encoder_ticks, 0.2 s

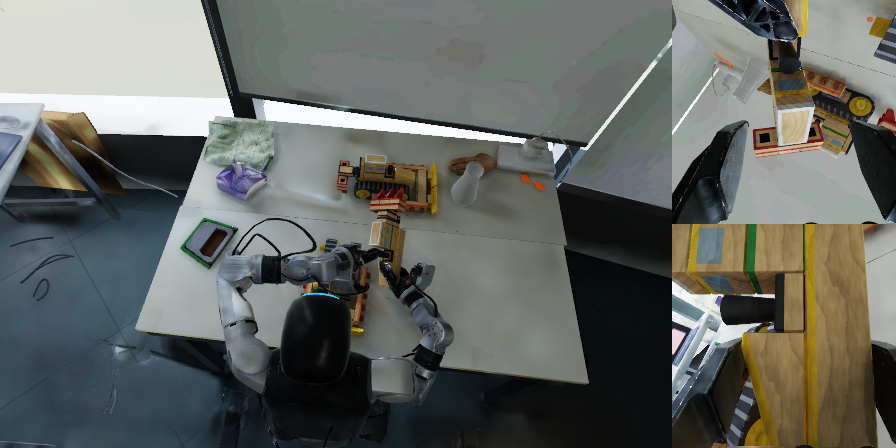R joints -10 -16 -32 -21 68 67 9, 322 -156 93, 85 49 -20, 22 -67 -71, 63. L joints -94 41 -72 -20 37 5 -56, 317 -84 185, 59 -56 -58, 29 82 -50, 60. Camera -153 -39 1107, 51 3 -86, 7 -100 0
1929,1862,1689,1807,2825,2813,2154,63,980,2512,1225,1817,2471,2109,1407,60

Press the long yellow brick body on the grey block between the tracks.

1915,1851,1698,1840,2827,2805,2207,23,980,2512,1225,1817,2471,2109,1407,60
